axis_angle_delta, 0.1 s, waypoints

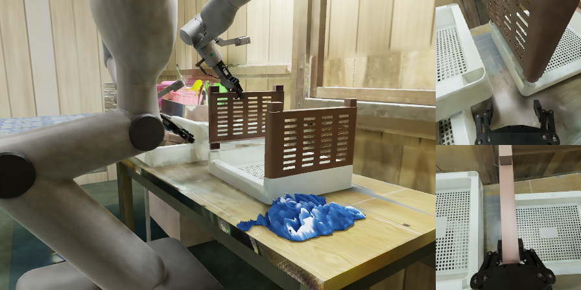R 352 15 262, 62 -2 -78, -4 -100 0, 25. L 201 87 116, 75 -32 -59, -39 -92 1, 70. Camera -290 -981 324, 48 85 -20, 87 -49 -1

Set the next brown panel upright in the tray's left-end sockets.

right position: -0.2 0.1 -0.8; rotation: 0.97 -0.24 -0.05 1.1; gripper: 0.0
left position: -0.1 0.0 0.0; rotation: 0.14 0.02 -0.99 0.1
